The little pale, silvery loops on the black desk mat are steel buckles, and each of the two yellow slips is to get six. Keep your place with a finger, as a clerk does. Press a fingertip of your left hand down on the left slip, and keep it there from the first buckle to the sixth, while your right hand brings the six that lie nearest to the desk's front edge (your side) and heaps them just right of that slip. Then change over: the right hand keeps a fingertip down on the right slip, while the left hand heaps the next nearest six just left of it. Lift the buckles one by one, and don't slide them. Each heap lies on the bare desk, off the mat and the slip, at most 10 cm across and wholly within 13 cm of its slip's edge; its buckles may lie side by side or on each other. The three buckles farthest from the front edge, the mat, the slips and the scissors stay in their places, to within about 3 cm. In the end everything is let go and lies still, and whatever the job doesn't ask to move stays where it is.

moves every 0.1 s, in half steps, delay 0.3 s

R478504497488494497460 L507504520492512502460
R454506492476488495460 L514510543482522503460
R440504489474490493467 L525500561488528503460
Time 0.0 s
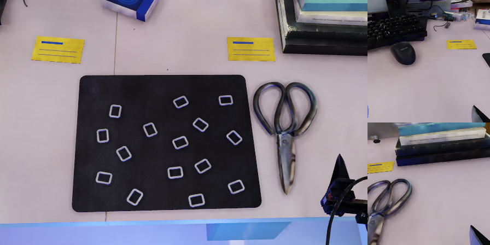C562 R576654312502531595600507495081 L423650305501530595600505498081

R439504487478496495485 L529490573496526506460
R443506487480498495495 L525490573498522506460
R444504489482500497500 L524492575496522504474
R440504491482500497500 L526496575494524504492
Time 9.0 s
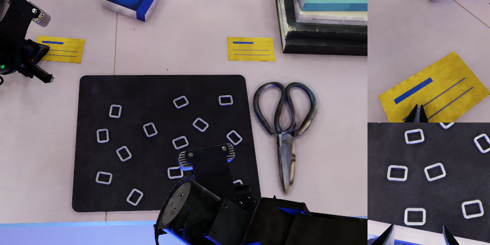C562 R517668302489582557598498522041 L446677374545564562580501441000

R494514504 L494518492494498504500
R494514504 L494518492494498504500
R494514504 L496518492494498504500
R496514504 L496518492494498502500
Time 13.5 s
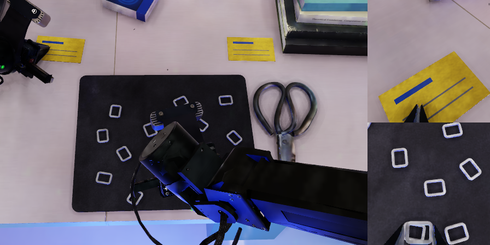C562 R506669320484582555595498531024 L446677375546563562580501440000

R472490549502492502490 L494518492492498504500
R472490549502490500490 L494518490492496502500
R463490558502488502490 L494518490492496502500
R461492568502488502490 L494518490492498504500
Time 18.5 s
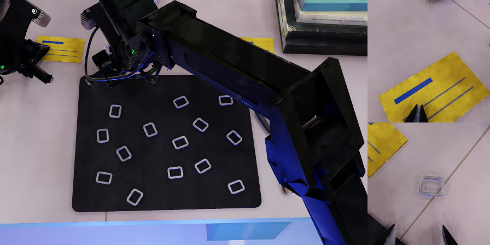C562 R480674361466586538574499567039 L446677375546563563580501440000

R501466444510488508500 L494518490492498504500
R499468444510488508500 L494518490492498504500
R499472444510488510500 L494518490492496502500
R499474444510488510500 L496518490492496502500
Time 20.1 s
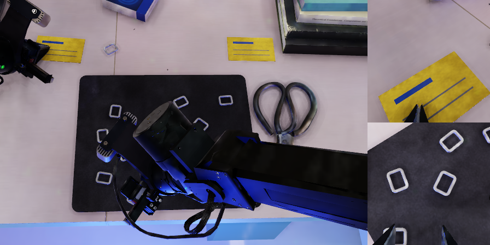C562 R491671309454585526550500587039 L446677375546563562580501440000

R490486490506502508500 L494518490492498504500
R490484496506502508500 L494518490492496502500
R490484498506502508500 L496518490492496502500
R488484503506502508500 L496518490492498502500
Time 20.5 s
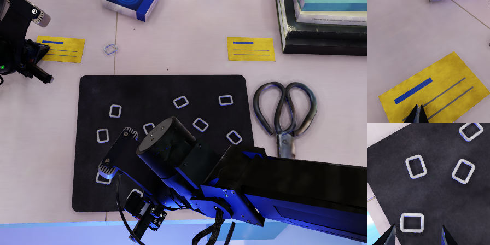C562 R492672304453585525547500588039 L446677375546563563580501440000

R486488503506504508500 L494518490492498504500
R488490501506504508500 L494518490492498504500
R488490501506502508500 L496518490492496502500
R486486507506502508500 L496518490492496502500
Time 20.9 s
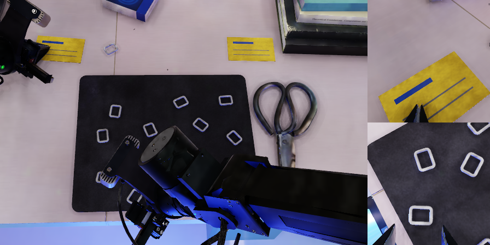C562 R493672303453585525547500588039 L446677375546563563580501440000

R485482511506504508500 L494518490492498502500
R485482511506504508500 L494518490494498504500
R485482511506502508500 L494518490492496504500
R485482511506502508500 L494518490492496502500
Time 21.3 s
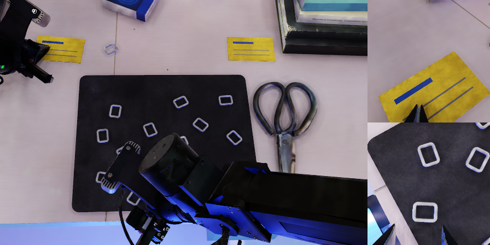C562 R493673301453585525547500588039 L446677375546563562580501440000

R485482511506502508500 L494518490492496502500
R485482511506502508500 L496518490492498504500
R485482511506502508500 L496518490492498504500
R485482511506502508500 L494518490492496502500
R490488510504502506500 L494518490492496502500
R494492506 L494518490494498502500
R496494504 L496518490494498504500
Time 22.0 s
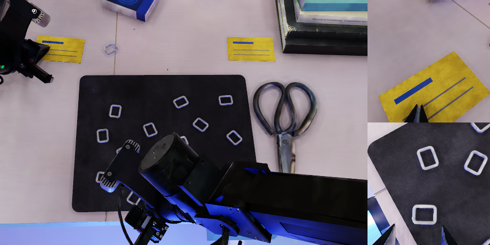C562 R492672302451583527548500588039 L446677375546563562580501440000

R496494504 L494518490492496504500
R496494502 L494518490492496502500
R498496502 L494518490492496502500
R498496502 L494518490492498504500
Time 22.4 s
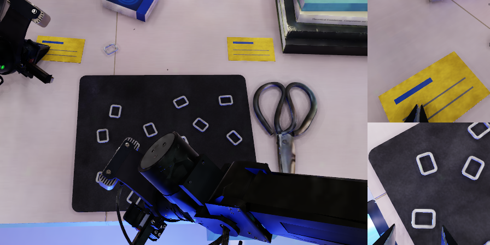C562 R491671302451583527548500588039 L446677375546563563580501440000

R498496502 L496518490492498504500
R498496502 L496518490492496502500
R498496502 L494518490492496502500
L494518490492496504500
L496518490492498504500
L494518490492498504500
L494518490492496502500
L494518490492496502500
L494518490494498502500
R496506504 L496518490494498504500
R494510506 L496518490492496504500
R496516506 L494518490492496502500
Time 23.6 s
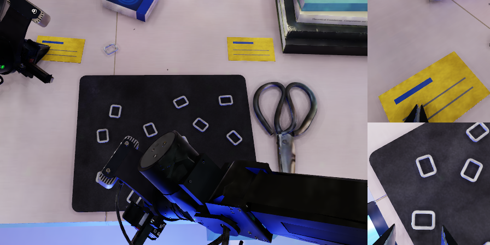C562 R491671303450582528548500588039 L446677375546563563580501440000

R498518506500502500500 L492518490492496504500
R498518504 L494518490492498504500
R502522502 L494518490492496504500
R504522500 L494518490492496502500
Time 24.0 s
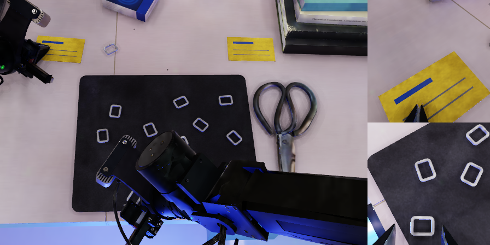C562 R490672304450582528548500587039 L446677375546563563580501440000

R504518498 L494518490492496502500
R504514498 L494518490492496504500
R504516498 L494518490492498504500
R506516496 L494518490492496504500
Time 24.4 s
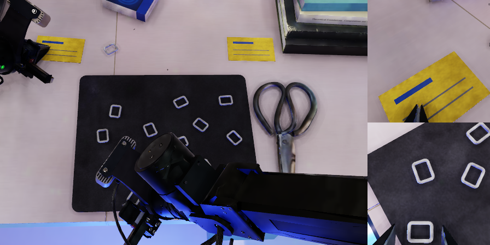C562 R490674304449581529549499587039 L446677375546563563580501440000

R506516496 L494518490492496502500
R506516496 L494518490492496502500
R506516498 L494518490492498504500
R508518496 L494518490492498504500
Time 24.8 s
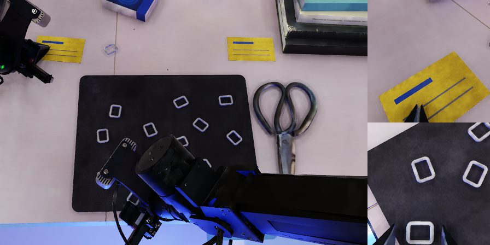C562 R490676304449581529549499587039 L446677375546563563580501440000

R510522494496502496500 L494518490492496502500
R500500500500500500500 L496518490492496502500
L496518490494498502500
R502504498 L494518490494498504500
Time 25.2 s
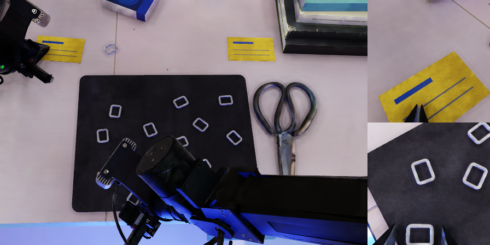C562 R489676305448580530549500587039 L446677375546563562580501440000

R502504498 L496518490492498504500
R502504498500500500460 L494518490492496502500
R504506498498500498460 L494518490492496502500
R502504498500500498476 L496518490492498504500
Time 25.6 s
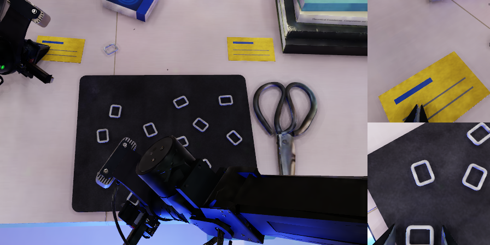C562 R489676305448580530549500587039 L446677375546563563580501440000

R504504498498500498477 L496518490492498504500
R504504498498500498477 L494518490492496502500
R502504496498500498477 L494518490492496502500
R502506498 L494518490492496504500
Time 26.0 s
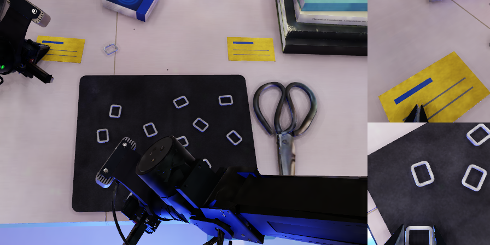C562 R489675305448580530550500587024 L446677375546563562580501440000

R502506498 L496518490494498504500
R504506498 L494518490492498504500
R504506498 L494518490492496502500
R502506498 L494518490492496502500
R504506498 L494518490492498502500
R504506496 L496518490494498504500
R502506496 L494518490492496504500
R504506498 L494518490492496502500
R504506498 L494518490492496502500
R504506498 L494518490492498504500
R504506498 L496518490492498504500
R504506498 L496518490492496502500
R502504498 L494518490494496502500
R502504496 L494518490494498502500
R502504498 L494518490492498504500
R502504498 L496518490492496504500
R502504498 L494518490492496502500
R502504498 L494518490492496502500
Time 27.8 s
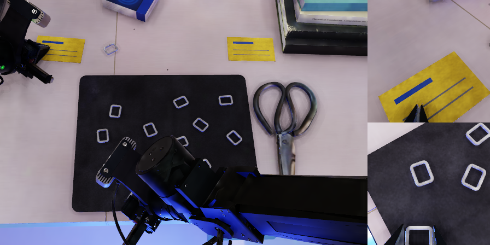C562 R489675305448580530550500587024 L446677375546563563580501440000

R502504498 L494518490492498504500
R502504498 L494518490492498504500
R502504498 L494518490492496502500
L496518490492496502500
L496518490492498502500
L494518490492498504500
R502490498 L494518490492498504500
R502478498 L494518490492496502500
R499466522500504500490 L496518490492496502500
R492454552502510502490 L496518490492498502500
R489460572502510504490 L494518490494498504500
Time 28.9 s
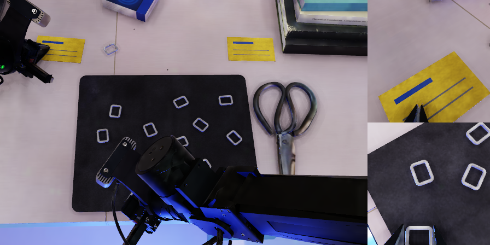C562 R490675304450581529550500587024 L446677375546563562580501440000

R492478576500510500490 L496518490492498504500
R492488574500508500490 L496518490492496502500
R490488576502508500490 L494518490492496502500
R488488576502506502490 L494518490494496504500
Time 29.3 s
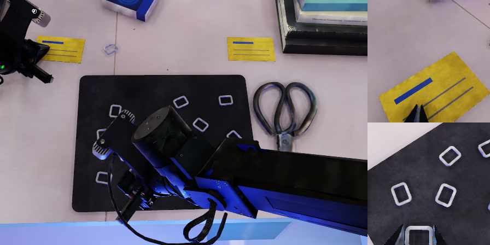C562 R489670318452581533557500582024 L446677375546563562580501440000

R490488576500506502490 L496518490494498504500
R492490546 L494518490492496504500
R492490546502504502490 L492518490492496502500
R489492560502504502490 L492518490492496502500
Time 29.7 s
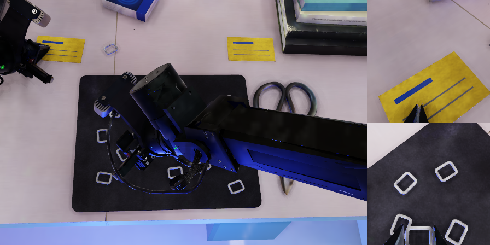C562 R488669332455582536562500579024 L446677375546563563580501440000

R488490578502506502490 L494518490492498504500
R496490550 L496518490492498504500
R494490548502504500490 L494518490492496502500
R487492559502506500490 L494518490492496502500
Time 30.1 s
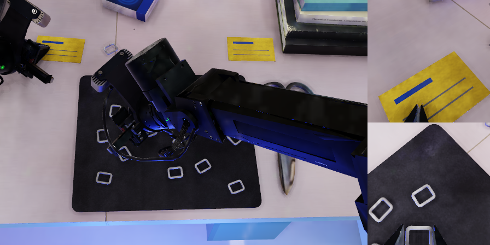C562 R486670341456582537564500577024 L446677375546563563580501440000

R490492578502508502490 L496518490492498504500
R496492548 L496518490492498504500
R498494550502506500490 L494518490492496502500
R491494564502506500490 L494518490492496502500
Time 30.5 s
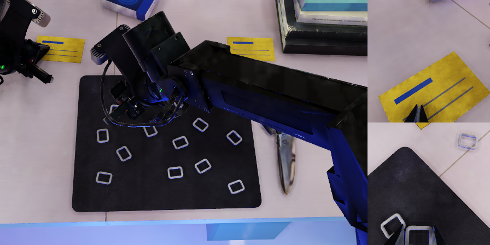C562 R484670352458582538567500574024 L446677375546563563580501440000

R490496576502508502490 L494518490492498504500
R498494548 L496518490492498504500
R498496546502504500490 L496518490492496502500
R491496554502506500490 L494518490492496502500
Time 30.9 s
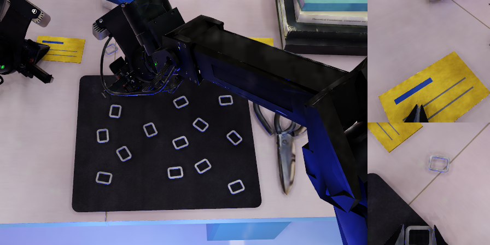C562 R484671364460583540571500571024 L446677375546563563580501440000

R491498556502506500490 L494518490492496502500
R498500546 L494518490494498504500
R498494532502504502490 L494518490494498504500
R499498524502504502490 L496518490492496502500
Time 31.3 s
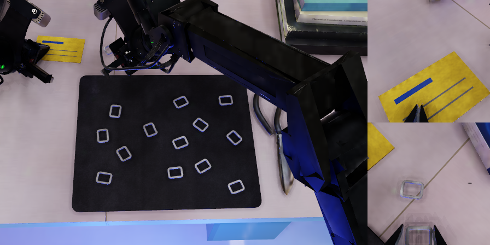C562 R483673374462583541573500568024 L446677375546563562580501440000

R495500522502504502490 L496518490492496502500
R497502520502504500490 L494518490492498502500
R499500516502506500490 L494518490492498504500
R499498516504506502490 L494518490492498504500
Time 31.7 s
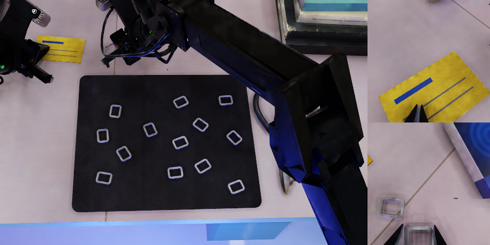C562 R483675378463583541574500567024 L446677375546563563580501440000

R499502516 L494518490492496502500
R499506516502504500490 L496518490492496502500
R501504512 L496518490492498502500
R504506504498504498514 L494518490494498504500
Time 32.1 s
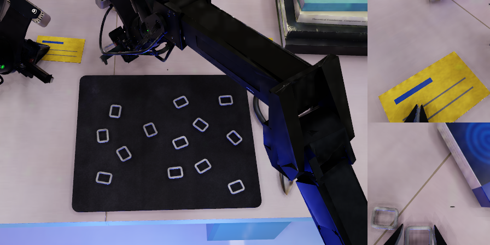C562 R482676381463582543576500565024 L446677375546563562580501440000

R506506500498504498508 L496518490494498504500
R506506498498502498505 L496518490492496502500
R506506498 L494518490492496502500
R506506498 L494518490492496502500
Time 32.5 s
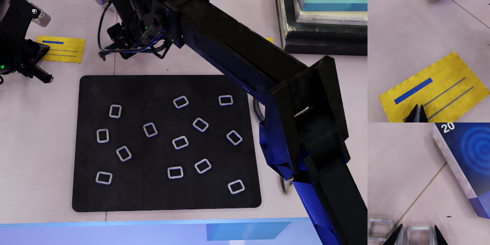C562 R482676382463582544577500564031 L446677375546563563580501440000

R504506498 L494518490492498504500
R506506498 L494518490492498504500
R506506498 L496518490492496502500
R504504498 L496518490492496502500
R506506498 L494518490494498502500
R506506498 L494518490494498504500
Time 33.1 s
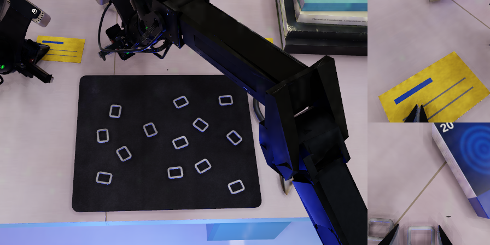C562 R482676382463582544577500564031 L446677375546563562580501440000

R506506498 L496518490492498504500
R506506498 L494518490492496502500
R504506498 L494518490492496502500
R506506498 L496518490492498502500
R506504498 L496518490492498504500
R504506498 L496518490492498504500
R506506498 L494518490492496502500
R506506498 L494518490492496502500
R504506498 L494518490492498502500
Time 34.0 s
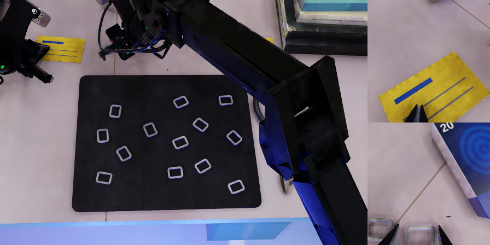C562 R482676382463582544577500564031 L446677375546563562580501440000

R506506498 L496518490494498504500
R506504498 L494518490492496504500
R506506498 L494518490492496502500
R506506498 L494518490492496502500
R506504498 L496518490492498504500
R506506498 L496518490492498504500
R506506498 L494518490492496502500
R506496498 L494518490492496502500
R506486498 L494518490494498502500
R519474477498506498509 L494518490494498504500
R530462459502510500509 L496518490492496504500
R537460448504510500505 L496518490492496502500
R532460450506508504500 L492518490492496502500
R530462451508508506500 L492518490492496504500
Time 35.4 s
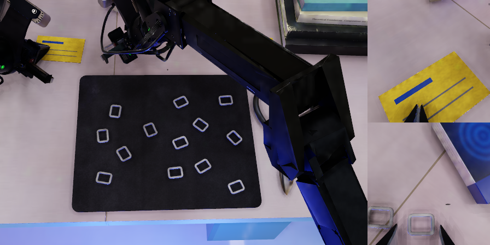C562 R487676377467585541578500562039 L446677375546563563580501440000

R517468477508506506500 L496518490492498504500
R517470475510506506500 L494518490492498504500
R526474459508506504500 L494518490492496502500
R532472450506508504500 L494518490492496502500
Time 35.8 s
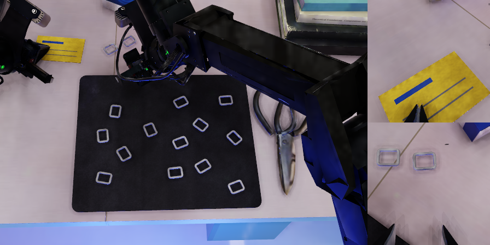C562 R493673366469585543581500559039 L446677375546563563580501440000

R515470475508506506500 L496518490492498502500
R519474473508506504500 L496518490494498504500
R528478459508506504500 L494518490492496504500
R535478448506508504500 L494518490492496502500
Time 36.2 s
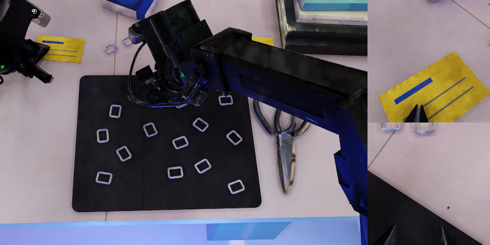C562 R500672356471585544583499556039 L446677375546563562580501440000

R517478475508506504500 L494518490492496502500
R519480473508506504500 L494518490492498504500
R528482459506508504500 L496518490492498504500
R535482448506508504500 L496518490492496502500
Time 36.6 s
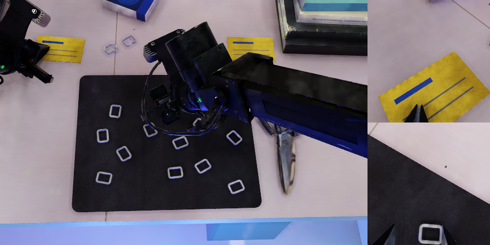C562 R506671347472585546585499553039 L446677375546563563580501440000

R517482473508506504500 L494518490492496502500
R519484473506506504500 L494518490494496504500
R530486459506508504500 L494518490494498504500
R537486446506508502500 L494518490492496504500
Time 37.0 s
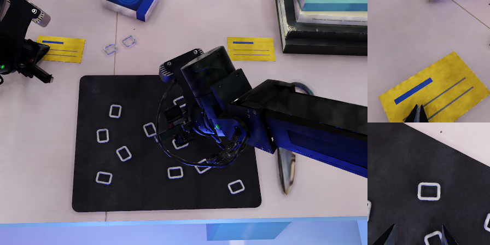C562 R512671337474584547586499550039 L446677375546563563580501440000

R519486471506506504500 L494518490492496502500
R519488473506506504500 L494518490492496502500
R530490459506508504500 L494518490492498504500
R537490448504508502500 L494518490492498504500
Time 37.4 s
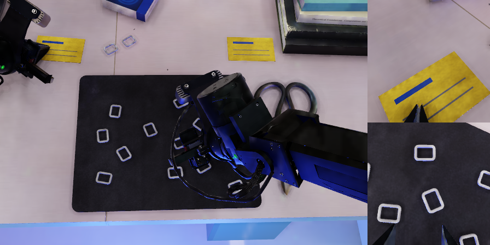C562 R518670328475584549588499547039 L446677375546563563580501440000

R532490451504510502500 L494518490492496502500
R530494459504510502500 L494518490492496502500
R526496467504508502500 L496518490492498502500
R517494479504506502500 L496518490492498504500
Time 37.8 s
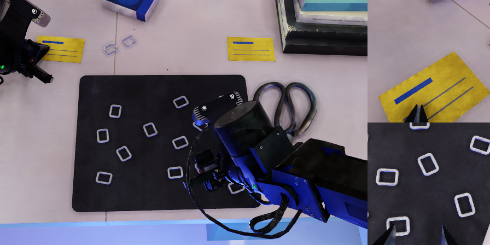C562 R525670317477583550590498544039 L446677375546563563580501440000

R513494485 L496518490492498504500
R513496487 L494518490492496502500
R511498486 L494518490492496502500
R508496490 L496518490492498502500
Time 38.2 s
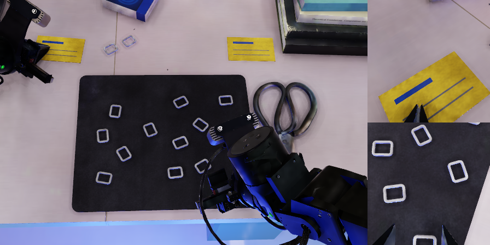C562 R529670312478583551591499541039 L446677375546563563580501440000

R506496492 L496518490492498504500
R504494496 L496518490492498504500
R504498496 L494518490492496502500
R506500496 L494518490492496502500
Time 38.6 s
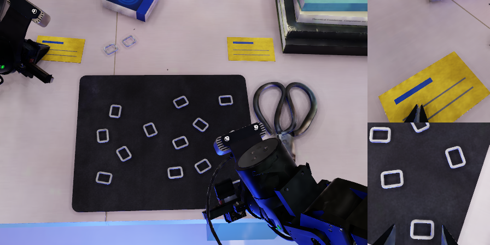C562 R531671309478583551591499541039 L446677375546563562580501440000

R504500496 L496518490494498502500
R500494502 L496518490494498504500
R498492506 L496518490492498504500
R496490508 L494518490492496502500
